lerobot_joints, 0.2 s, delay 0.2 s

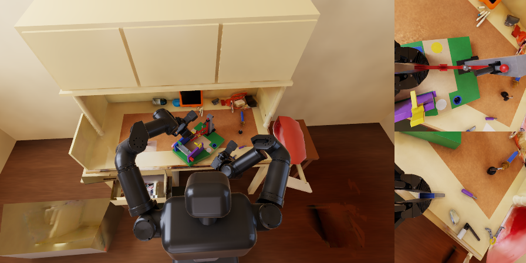R joints 78 -154 -43 -128 -150 -68 -77, 427 -198 24, 42 -44 -80, -71 -71 2, 11. L joints 57 161 43 -84 110 33 -14, 563 47 111, 24 -38 -89, -85 -53 0, 7. Camera -165 36 1249, 55 -2 -83, -5 -100 -1
{"right_j1.pos": 78.4, "right_j2.pos": -153.9, "right_j3.pos": -42.6, "right_j4.pos": -127.8, "right_j5.pos": -150.2, "right_j6.pos": -67.6, "right_j7.pos": -77.1, "right_grip.pos": 11, "left_j1.pos": 56.9, "left_j2.pos": 161.2, "left_j3.pos": 42.5, "left_j4.pos": -83.9, "left_j5.pos": 110.1, "left_j6.pos": 32.7, "left_j7.pos": -14.2, "left_grip.pos": 8}

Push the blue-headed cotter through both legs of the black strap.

{"right_j1.pos": 76.0, "right_j2.pos": -153.1, "right_j3.pos": -43.2, "right_j4.pos": -129.7, "right_j5.pos": -150.6, "right_j6.pos": -67.1, "right_j7.pos": -78.5, "right_grip.pos": 0, "left_j1.pos": 56.9, "left_j2.pos": 161.2, "left_j3.pos": 42.5, "left_j4.pos": -83.9, "left_j5.pos": 110.1, "left_j6.pos": 32.7, "left_j7.pos": -14.2, "left_grip.pos": 0}
